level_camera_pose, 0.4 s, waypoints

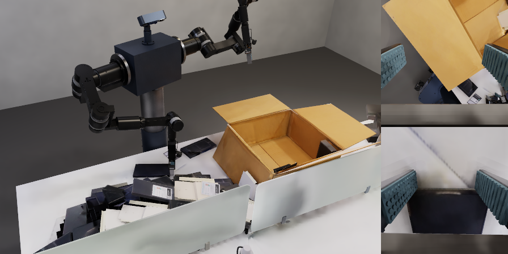R -101 1334 1528, -2 100 -1, 2 -1 -100, 68. L 341 864 1923, 20 96 -22, -17 -19 -97, 84. Camera 1344, 0 56 83, 100 0 0
R475833632498600499502499400068 L585716731520596478483481403084

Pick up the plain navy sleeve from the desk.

R474834632498600500501500400070
